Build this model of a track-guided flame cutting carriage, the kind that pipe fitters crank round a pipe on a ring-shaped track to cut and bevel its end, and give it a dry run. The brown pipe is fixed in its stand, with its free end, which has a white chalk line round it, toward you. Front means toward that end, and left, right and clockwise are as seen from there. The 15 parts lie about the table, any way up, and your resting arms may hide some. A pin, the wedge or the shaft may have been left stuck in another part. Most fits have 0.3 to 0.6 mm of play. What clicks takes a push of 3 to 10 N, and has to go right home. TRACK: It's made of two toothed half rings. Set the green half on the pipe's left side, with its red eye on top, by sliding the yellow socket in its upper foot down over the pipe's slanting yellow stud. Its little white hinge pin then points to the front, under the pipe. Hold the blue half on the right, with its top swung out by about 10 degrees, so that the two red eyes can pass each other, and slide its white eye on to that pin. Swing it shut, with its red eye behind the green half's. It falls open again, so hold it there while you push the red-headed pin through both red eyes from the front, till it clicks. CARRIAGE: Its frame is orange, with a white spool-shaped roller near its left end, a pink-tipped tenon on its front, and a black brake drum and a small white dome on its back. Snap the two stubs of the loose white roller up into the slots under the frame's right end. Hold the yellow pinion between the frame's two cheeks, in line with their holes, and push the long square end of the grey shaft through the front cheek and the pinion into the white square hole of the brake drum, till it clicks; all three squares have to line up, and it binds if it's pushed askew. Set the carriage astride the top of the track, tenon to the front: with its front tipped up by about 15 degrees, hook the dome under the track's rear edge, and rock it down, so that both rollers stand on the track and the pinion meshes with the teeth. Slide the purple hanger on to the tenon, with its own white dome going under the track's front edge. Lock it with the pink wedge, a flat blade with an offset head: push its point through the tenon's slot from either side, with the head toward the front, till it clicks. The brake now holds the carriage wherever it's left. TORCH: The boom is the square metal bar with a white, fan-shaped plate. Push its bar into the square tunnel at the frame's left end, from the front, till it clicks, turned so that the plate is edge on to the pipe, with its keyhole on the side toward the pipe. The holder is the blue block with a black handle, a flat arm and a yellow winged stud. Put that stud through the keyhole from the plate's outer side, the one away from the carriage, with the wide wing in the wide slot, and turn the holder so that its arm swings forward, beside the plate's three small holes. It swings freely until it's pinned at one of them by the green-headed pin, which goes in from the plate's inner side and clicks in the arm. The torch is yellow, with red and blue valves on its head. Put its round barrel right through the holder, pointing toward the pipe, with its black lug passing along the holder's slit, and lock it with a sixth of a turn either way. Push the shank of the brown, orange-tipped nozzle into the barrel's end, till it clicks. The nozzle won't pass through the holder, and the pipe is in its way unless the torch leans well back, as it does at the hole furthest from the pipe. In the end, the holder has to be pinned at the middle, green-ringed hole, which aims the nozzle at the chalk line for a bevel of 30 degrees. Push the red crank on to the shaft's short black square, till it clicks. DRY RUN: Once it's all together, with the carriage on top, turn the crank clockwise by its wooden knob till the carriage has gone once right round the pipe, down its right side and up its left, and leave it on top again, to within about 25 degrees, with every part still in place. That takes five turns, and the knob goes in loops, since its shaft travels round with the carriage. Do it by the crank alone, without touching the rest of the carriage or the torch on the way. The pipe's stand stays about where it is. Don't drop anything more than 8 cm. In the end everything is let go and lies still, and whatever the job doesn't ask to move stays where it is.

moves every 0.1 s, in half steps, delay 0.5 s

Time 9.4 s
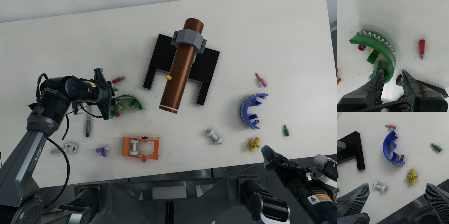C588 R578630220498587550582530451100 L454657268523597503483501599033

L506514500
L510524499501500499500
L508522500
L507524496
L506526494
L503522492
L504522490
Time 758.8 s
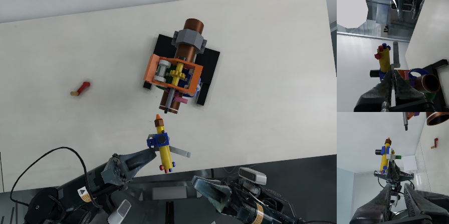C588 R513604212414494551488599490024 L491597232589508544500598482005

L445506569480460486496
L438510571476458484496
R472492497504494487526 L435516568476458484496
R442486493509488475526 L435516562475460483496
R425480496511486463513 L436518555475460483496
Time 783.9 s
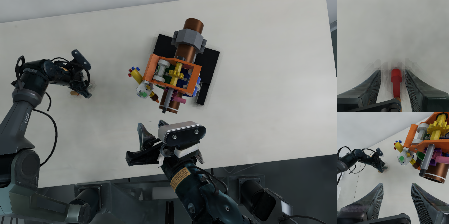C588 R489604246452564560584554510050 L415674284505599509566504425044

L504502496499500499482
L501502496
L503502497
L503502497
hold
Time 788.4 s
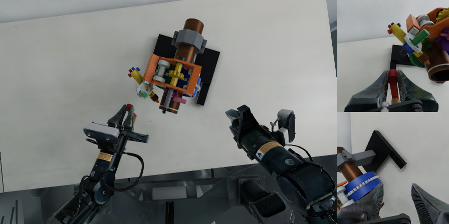C588 R544627246479586547536551422050 L471629256523540589597491479019

L551430480518500473490
L554430477518502473490
L547438482516502476490
L540456486514502477490
L535470490513500479490
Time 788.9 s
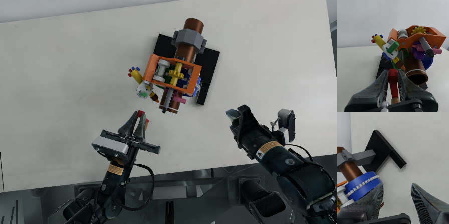C588 R544627246479586547536551422050 L480622251529529591595483475019

L531476492513500482490
L527474496511502486490
L520472506510502490490
L517472514510500493490
L516472521510500493490
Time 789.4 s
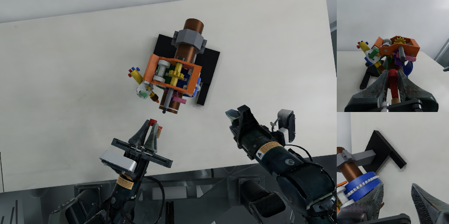C588 R544627246479586547536551422050 L489616245534519592592473472019

L516470524510500493490
L513468527508500492490
L513468521507500493490
L511470514507500493490
L511472511506502494490
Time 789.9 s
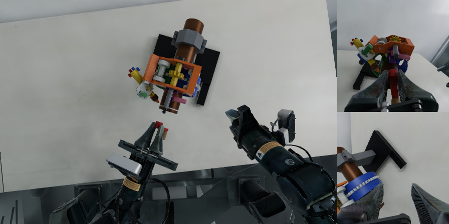C588 R544627246479586547536551422050 L493617244535516592591470470019

L510474510506500494490
L510472510506500494490
L511472508507500496490
L507478507507500496490
L503486506
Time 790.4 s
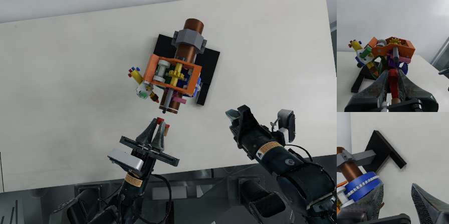C588 R544627246479586547536551422050 L494617247535515592590469470019

L500492503
L499494501
L499496501
hold
hold
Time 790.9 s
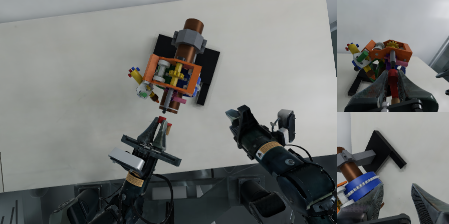C588 R544627246479586547536551422050 L495614248536513592590468469019

hold
hold
R480484500494508511500
R462468499487514524500
R448456499480518534500
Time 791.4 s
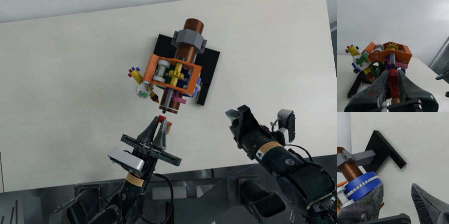C588 R544627246479586547536551422050 L495613248536511593590468469019

R439456496476518538500
R438460494476516538500
R438460494474516540500
R436462496473514538500
R436462499473514538500
R439462501473512538500
R439462504472512540500
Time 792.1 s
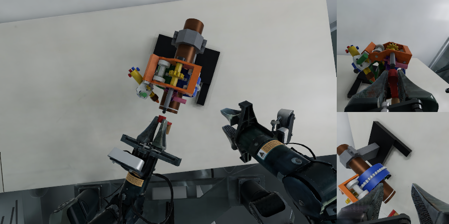C588 R536619247467584543519550416050 L495613248536511593590468469019

R441462506472512540500
R441462508472512540500
R442464513472512540500
R445464515472512540500
R446466520470514538500
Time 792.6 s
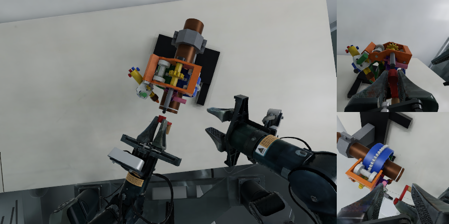C588 R524611246449579534499539408050 L495613248536511593590468469019

R448466521470514538500
R463478514479508527500
R467482516479508524500
R467482518480508523500
R467482521480510523500
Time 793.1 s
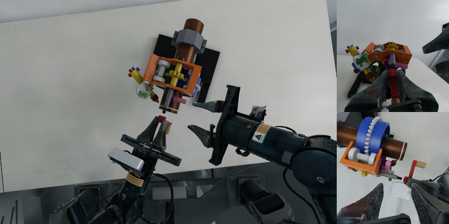C588 R512603249431567528482521404050 L495613248536511593590468469019

R476486516486506517500
R480488514487506516500
R480490514487504513500
R480490514487506513500
R480490514487506513500
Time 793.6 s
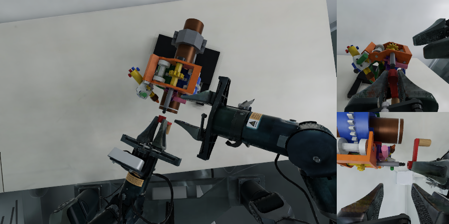C588 R505599252422557524473503404050 L495613248536511593590468469019

R480490514487504513500
R479490513487504513500
R482492510490504510500
R486494506493502507500
R490496504496500504500
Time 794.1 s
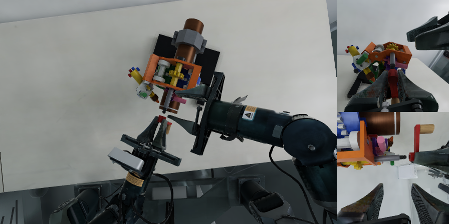C588 R501598255418552522470494405050 L495613248536511593590468469019

R492496503
R490496501
R492498500
R494498500
R496500499
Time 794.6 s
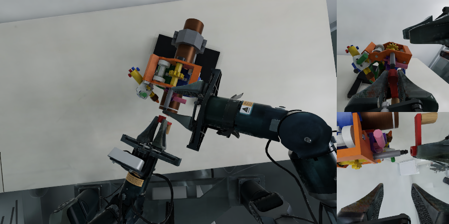C588 R499597256416549522468488406050 L495613248536511593590468469019

R496500499
R497500497
R497500497
hold
hold
